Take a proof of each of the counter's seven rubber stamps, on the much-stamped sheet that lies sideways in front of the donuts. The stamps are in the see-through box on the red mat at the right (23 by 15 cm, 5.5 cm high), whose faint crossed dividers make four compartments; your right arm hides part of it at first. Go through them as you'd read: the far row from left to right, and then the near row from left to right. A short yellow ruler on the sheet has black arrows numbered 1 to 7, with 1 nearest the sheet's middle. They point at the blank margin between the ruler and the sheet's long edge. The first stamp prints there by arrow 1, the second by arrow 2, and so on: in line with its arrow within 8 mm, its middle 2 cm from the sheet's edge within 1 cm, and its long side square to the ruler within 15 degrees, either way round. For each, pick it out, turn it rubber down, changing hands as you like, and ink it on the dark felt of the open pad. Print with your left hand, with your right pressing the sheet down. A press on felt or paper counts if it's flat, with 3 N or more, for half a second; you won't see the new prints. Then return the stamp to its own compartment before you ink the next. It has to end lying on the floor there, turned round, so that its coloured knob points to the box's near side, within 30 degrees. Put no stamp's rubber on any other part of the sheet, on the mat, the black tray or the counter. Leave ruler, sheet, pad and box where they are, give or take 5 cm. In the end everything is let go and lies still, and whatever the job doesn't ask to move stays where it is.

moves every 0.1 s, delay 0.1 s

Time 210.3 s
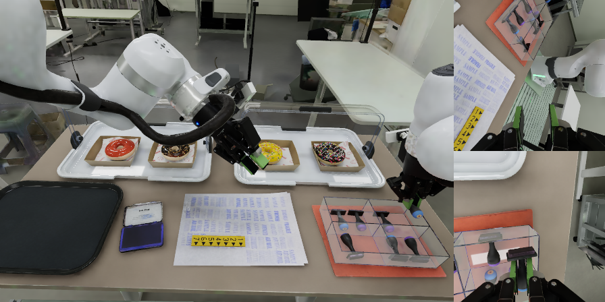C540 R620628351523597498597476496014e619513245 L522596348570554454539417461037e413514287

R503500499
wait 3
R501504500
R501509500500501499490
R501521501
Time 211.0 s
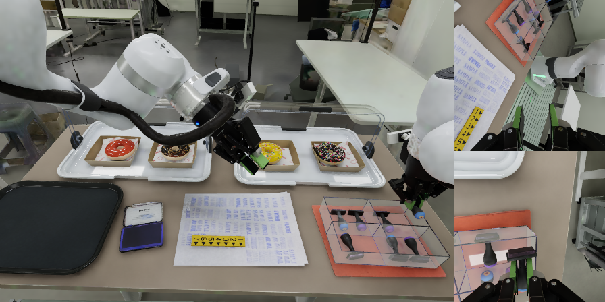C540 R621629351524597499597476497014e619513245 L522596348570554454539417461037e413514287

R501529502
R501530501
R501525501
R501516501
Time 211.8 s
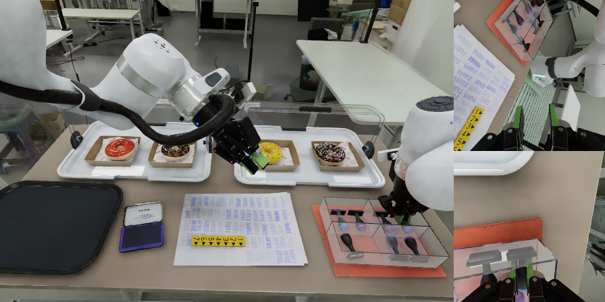C540 R620643351524597499597476497014e615510256 L522596348570554454539417461037e413514287

hold
R501499501501501500514
R499497501501500500510
R496482500500500500510
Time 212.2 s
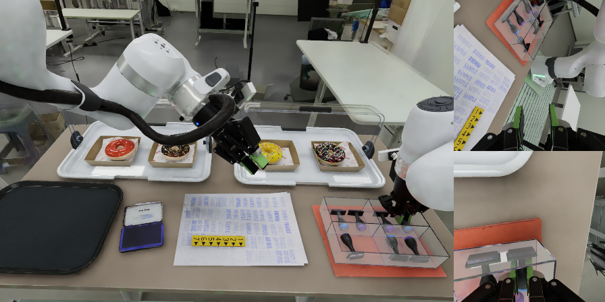C540 R621643351524597499597476496017e616510255 L522596348570554454539417461037e413514287

R492468499
R489462497
R488469496499499501500
R479486489498497505500
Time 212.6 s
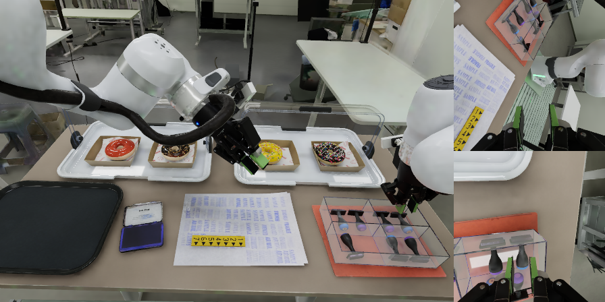C540 R618631351524597500597476496023e618512247 L522596348570554454539417461037e413514287

R470495484498496508500
R478500486498497506500
R480500486498497505500
R475499484498495507500
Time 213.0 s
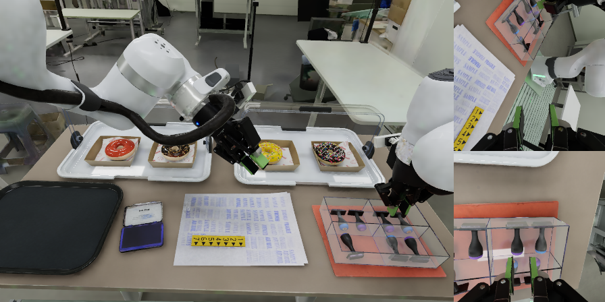C540 R609629346516599499599484501023e622514241 L522596348570554454539417461037e413514287

R465499479498494509500
R479499485499497506500
R480500487498497506500
R476500486497496507500
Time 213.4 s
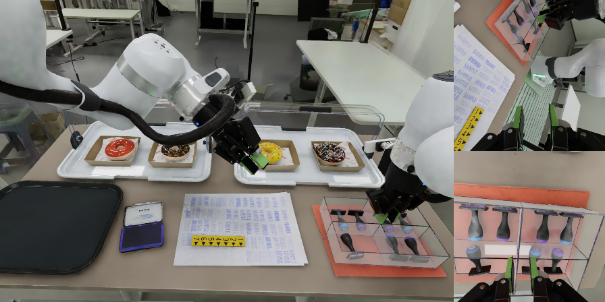C540 R598629340507600497599493508023e627517236 L522596348570554454539417461037e413514287

R471500483498496508500
R478499486498497506500
R483500489499497505500
R486500491499497504500
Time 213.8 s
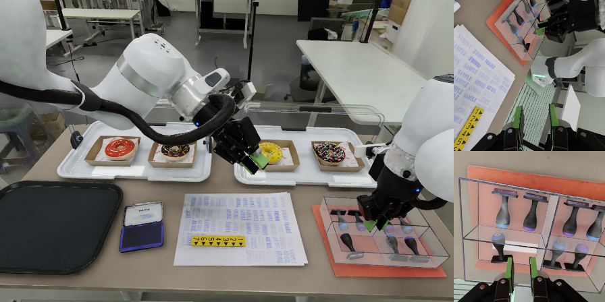C540 R588629335498600495599502513023e630519235 L522596348570554454539417461037e413514287

R488500492499498504500
R491500493499499504500
R492499495499499503500
R492499495
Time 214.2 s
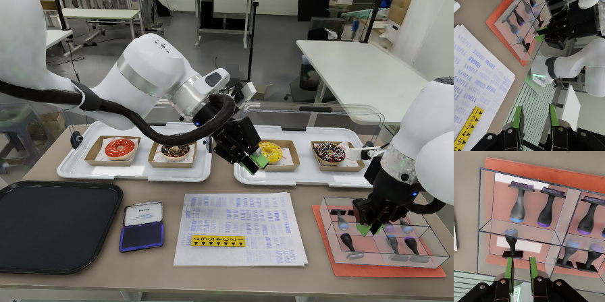C540 R584629333494600494599507516023e632520234 L522596348570554454539417461037e413514287

R492500495499498502500
R494500496
R495499497
R496499497500500502500
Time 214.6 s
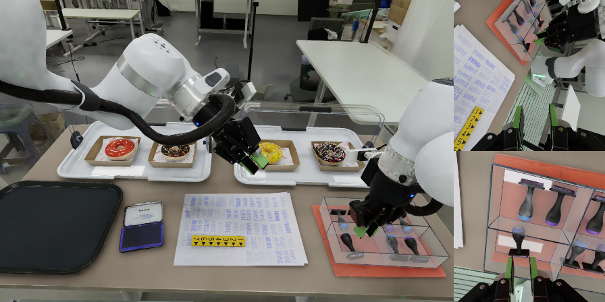C540 R582629332492599493598509517023e633520234 L522596348570554454539417461037e413514287

R496499497
R498500498
hold
hold
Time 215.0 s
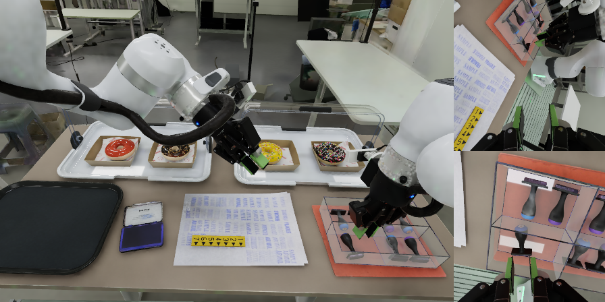C540 R581629331491599493598510517023e634520234 L522596348570554454539417461037e413514287

hold
R499505499
R498510499
R497522499
R496530500
R496529499
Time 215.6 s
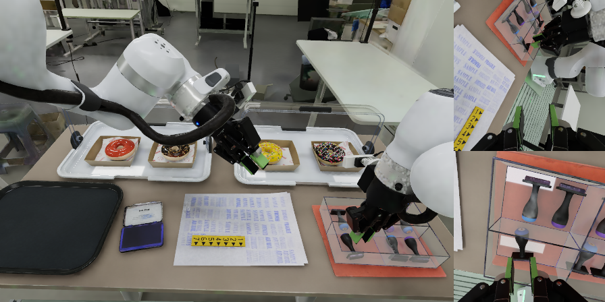C540 R580635330490599493598511517023e632519236 L522596348570554454539417461037e413514287

R497522500
R499512500
R500508500
R500503500
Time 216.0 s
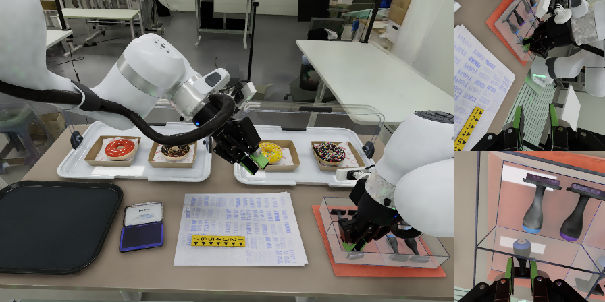C540 R579643330490599493598511517023e629516243 L522596348570554454539417461037e413514287

hold
hold
hold
R500501500500501500476
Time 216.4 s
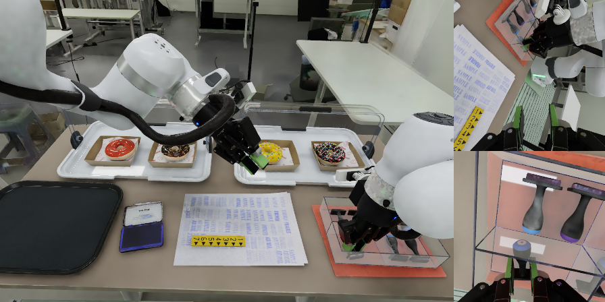C540 R579643330490599493598511517023e629516243 L522596348570554454539417461037e413514287

R500501500500501500476
R500501500500500500480
R500500500500500500486
R500496500500500500486
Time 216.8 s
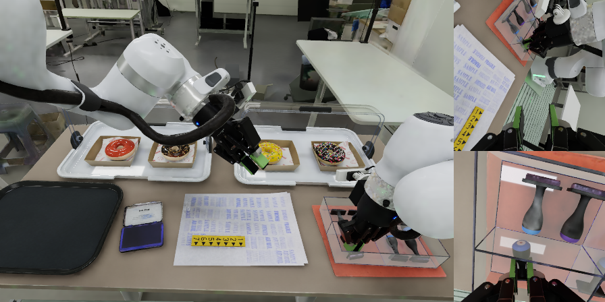C540 R579643330490599493598511517014e629516243 L522596348570554454539417461037e413514287

R501493501500500500486
R502478502
R504466502
R504468501
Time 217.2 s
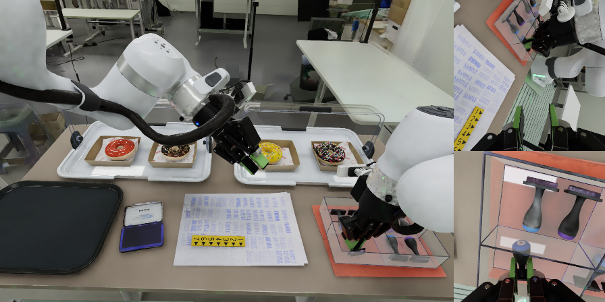C540 R579638331490599493598511517014e630517241 L522596348570554454539417461037e413514287

R503471500
R501470501
R501475501
R491481501502496501490
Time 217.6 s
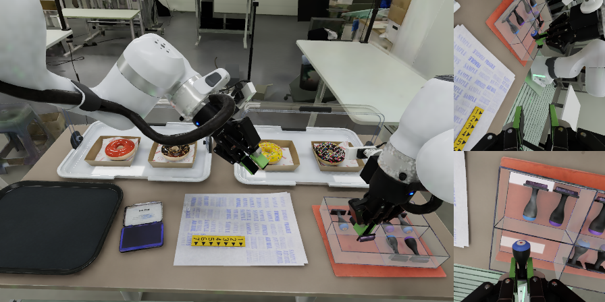C540 R581626332490599494598511517014e634521234 L522596348570554454539417461037e413514287

R480486502505493502490
R470479504507491503490
R471477503507490503490
R472481503506490503490
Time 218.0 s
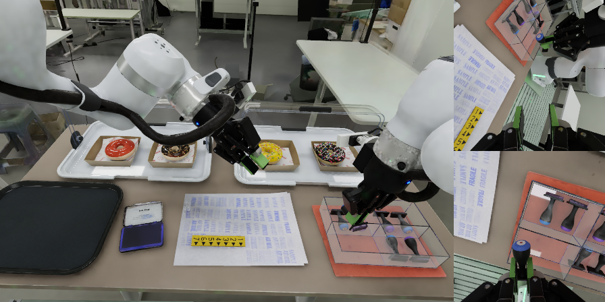C540 R572619334488599500595511529014e637522233 L522596348570554454539417461037e413514287

R472481504506490503490
R471480505507489503490
R471480505507490503490
R470483504507489504490
